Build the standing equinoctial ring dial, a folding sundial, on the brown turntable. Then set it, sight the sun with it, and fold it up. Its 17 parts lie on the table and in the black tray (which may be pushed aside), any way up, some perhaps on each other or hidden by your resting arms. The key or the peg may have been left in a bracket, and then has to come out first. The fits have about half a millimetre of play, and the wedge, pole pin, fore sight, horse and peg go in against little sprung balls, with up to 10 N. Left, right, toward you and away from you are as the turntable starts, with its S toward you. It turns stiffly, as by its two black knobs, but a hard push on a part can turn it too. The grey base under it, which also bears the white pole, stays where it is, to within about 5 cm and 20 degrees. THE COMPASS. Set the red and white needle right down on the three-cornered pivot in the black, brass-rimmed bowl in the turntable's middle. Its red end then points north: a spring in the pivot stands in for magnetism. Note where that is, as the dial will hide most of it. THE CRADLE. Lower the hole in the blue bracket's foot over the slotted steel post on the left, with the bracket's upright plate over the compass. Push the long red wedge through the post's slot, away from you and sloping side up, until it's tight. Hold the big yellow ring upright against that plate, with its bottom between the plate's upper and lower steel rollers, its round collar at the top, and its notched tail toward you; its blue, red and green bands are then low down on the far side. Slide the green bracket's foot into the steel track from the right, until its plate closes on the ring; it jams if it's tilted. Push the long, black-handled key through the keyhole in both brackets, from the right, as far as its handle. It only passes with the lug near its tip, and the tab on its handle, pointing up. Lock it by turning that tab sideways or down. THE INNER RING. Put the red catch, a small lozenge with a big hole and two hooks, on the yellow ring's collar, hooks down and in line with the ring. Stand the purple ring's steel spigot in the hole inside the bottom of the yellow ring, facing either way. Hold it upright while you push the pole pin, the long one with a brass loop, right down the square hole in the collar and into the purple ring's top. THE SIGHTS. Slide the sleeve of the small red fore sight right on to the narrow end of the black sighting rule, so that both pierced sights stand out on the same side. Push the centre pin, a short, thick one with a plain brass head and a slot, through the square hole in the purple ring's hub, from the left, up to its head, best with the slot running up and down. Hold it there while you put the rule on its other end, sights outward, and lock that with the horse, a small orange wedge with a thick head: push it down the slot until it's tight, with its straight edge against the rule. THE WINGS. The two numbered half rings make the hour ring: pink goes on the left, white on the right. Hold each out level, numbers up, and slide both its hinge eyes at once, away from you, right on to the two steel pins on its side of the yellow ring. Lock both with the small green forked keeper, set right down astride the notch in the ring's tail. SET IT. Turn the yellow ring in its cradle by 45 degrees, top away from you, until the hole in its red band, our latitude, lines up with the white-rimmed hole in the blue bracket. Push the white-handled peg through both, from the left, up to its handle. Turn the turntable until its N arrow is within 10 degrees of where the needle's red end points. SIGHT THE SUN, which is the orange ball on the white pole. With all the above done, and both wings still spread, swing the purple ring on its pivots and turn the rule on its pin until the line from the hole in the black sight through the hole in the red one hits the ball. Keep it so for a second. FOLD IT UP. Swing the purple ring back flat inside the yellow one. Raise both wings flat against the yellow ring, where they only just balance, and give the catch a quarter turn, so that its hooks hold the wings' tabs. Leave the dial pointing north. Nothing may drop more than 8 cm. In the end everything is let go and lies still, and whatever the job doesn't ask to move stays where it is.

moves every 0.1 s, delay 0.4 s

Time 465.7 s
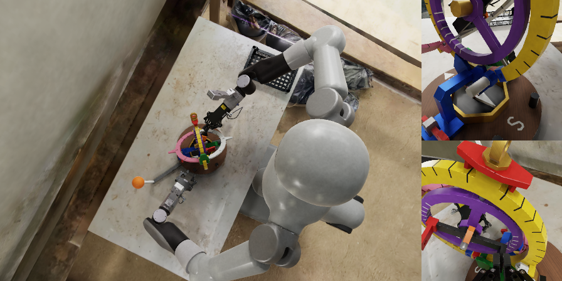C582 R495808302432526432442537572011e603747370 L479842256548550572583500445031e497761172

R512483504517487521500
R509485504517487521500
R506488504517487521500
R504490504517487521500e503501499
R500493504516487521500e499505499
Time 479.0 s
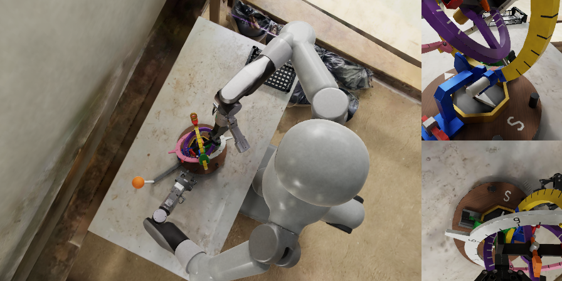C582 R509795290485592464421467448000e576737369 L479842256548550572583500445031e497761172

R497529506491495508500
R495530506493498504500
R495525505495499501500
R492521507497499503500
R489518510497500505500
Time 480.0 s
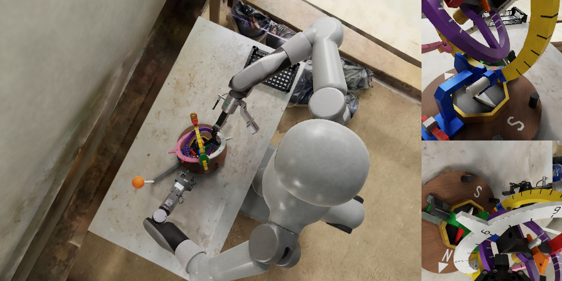C582 R505805295460567437457426448000e598739372 L479842256548550572583500445031e497761172

R483514505494499514500
R482512503495499512500
R483509501496499511500
R487506500497499508500e493517493
R492505499498499504500e496513494
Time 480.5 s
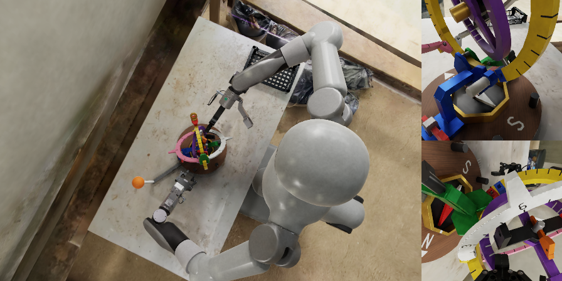C582 R496811300446547430482413455000e598744371 L479842256548550572583500445031e497761172

R496502499
R499501499
R499501500
hold
R506502505 L498491502502499501469
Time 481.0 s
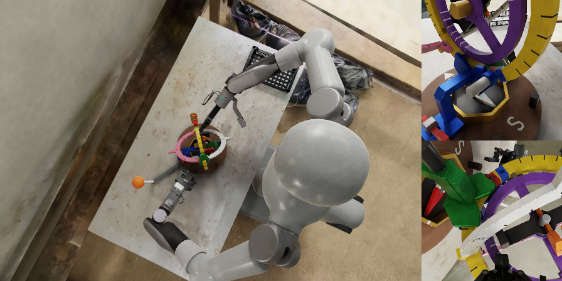C582 R490814300442535427496409460000e595751368 L479842256548550572583500445031e497761172

R513504510502500500500 L497483505505498502469
R517510524505500499500 L492466509511495504481
R518513532506500498500 L489455512516493505500
R513505530502501499500 L489450512522492505500
R508494523497501501500 L492451512526491505500
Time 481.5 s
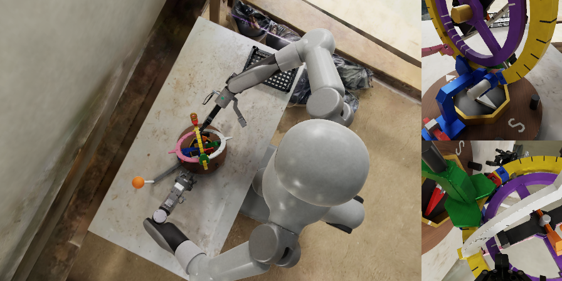C582 R491814302442535427496409460000e595750368 L478840257547549574584502446010e498760171

R504492514496501501500 L496459512522493503500
R502494509497501501500 L500466513517495500500
R500496503 L499473514512497500500
R500501503 L500481512508498500500
L499483513506498500500e504507503
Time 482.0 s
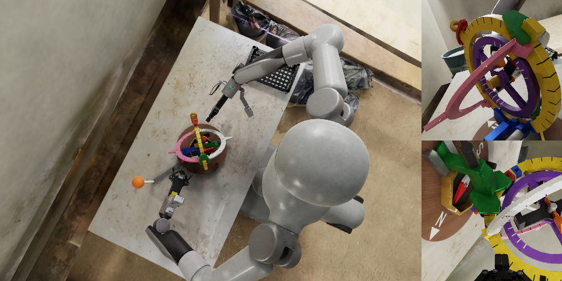C582 R498815313442536427496409458000e601746370 L473816263532522592589526463000e501757162

L500485513505499499500e504508503
L499483516503501502500
L498481519501504506500
L497477521500506512500
L499477522498508516500
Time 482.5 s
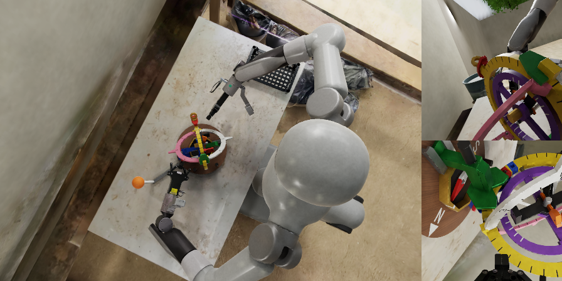C582 R499814314441534427496408460000e602746370 L471804269527506596591532473000e503759162

L502476522498509517500
L505477523499510518500
L510480522499510518500
L513481521499509517500
L517484518499509517500
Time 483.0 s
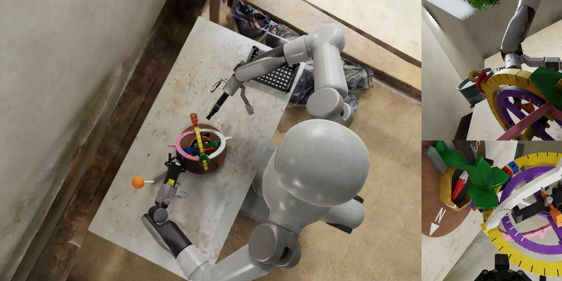C582 R499814315441534427496408460000e602746370 L471796278535513593580547463000e499758165

L520485517499510518500
L520488514499509515500e497501506
L519491512499507513500e499502505
L515496508499505509500
L510496505500503505500
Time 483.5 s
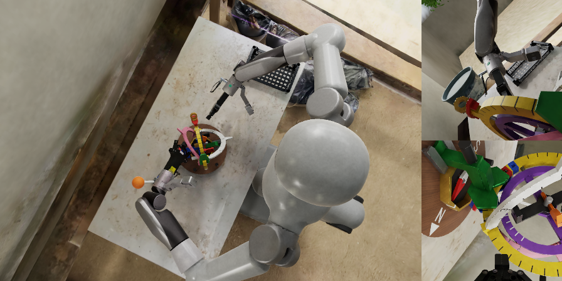C582 R499814315441534427496408460000e602746370 L478789288543530585554567449000e494754169

L504498502
L502498501
hold
hold
R506503506500501499500 L492499499
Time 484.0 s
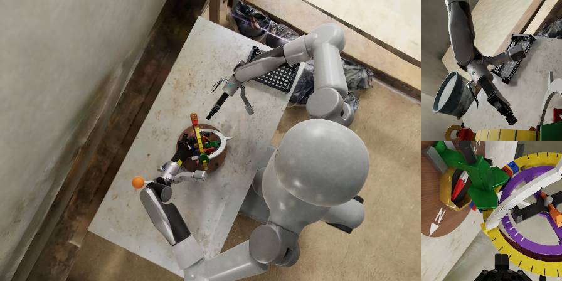C582 R499814315441534427496408460000e602746370 L484786292545539580536574443000e493754171

R512506512500503499500 L483499497501499500500
R526514523500505498500 L474497499504488501500
R537519528500506498500 L471496501507479502500
R549523519501506499500 L478499502508475501500
R556524507501506500500 L482501507509473500500
R546518476497504506500 L487503511508477499500
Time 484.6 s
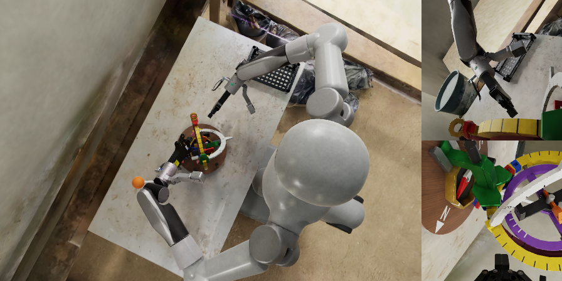C582 R502815318439534428495408461000e604744370 L480785292541538583538576446000e494754171

R531513454495503513500 L488505513506480497500e518522500
R516506439493504517500 L488503514505485497500e513521507
R506501437493506518500 L490502512504490498500
R500495443493507518500 L491501508502494499500
R497492450493507517500e499543475 L494501505502496499500
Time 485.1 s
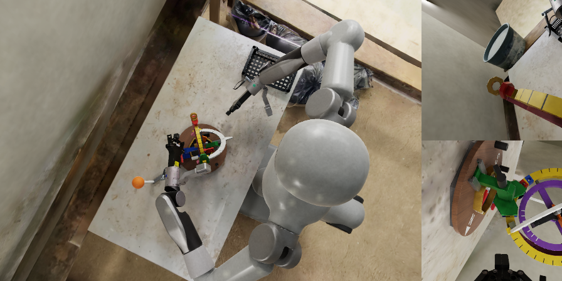C582 R522824319430528434500408462000e615742369 L466784296499525597554582479000e502758162

R494490460494509515500e501539474 L496501502
R493487467495511514500 L499501501
R493485473496510513500
R492484477496510512500
R491481481497512513500
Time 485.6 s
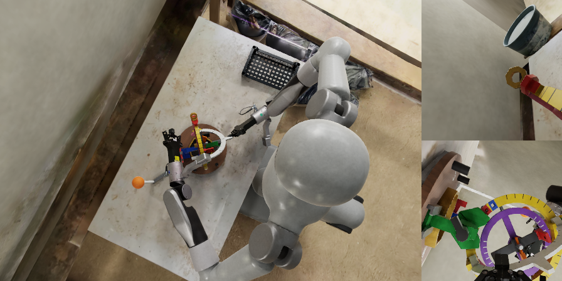C582 R522821293418495443528409469000e613760361 L462785300485520597558581492000e505764165

R491478482497513513500
R492475486497516513500
R492473489497518513500
R494476497497513509500
R495478505498509506500e513507483
